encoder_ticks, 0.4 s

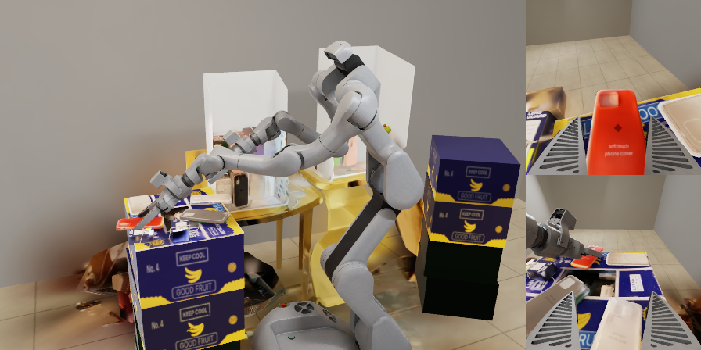R joints -81 -9 15 -153 8 -65 17, 485 -248 117, 83 17 -53, 19 -98 -1, 119. L joints 16 -19 21 -55 -15 40 28, 758 -77 17, 76 -9 -65, -12 -99 0, 108. Base. Camera 645 1653 815, -19 -92 -34, -98 21 0
1125,1941,2222,302,2145,1314,2244,119,2231,1830,2289,1421,1882,2505,2369,108,0,0,2048

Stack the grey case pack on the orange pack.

1125,1941,2222,302,2145,1314,2244,119,2334,1865,2329,1153,1834,2657,2422,108,0,0,2048
